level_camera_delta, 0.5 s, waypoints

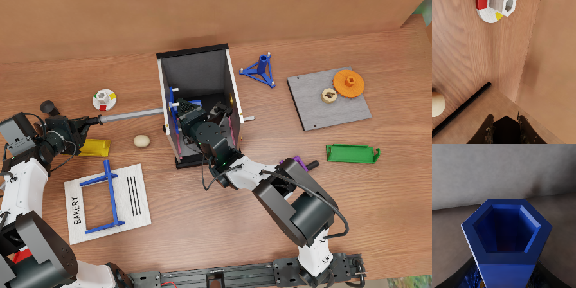R -103 788 391, -55 17 81, 2 98 -19, 29. L -364 791 347, 34 58 74, -12 -75 65, 18. Camera 947, -1 94 34, 100 1 0

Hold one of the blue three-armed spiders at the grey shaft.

R498500500500500500493 L518498499501503498493
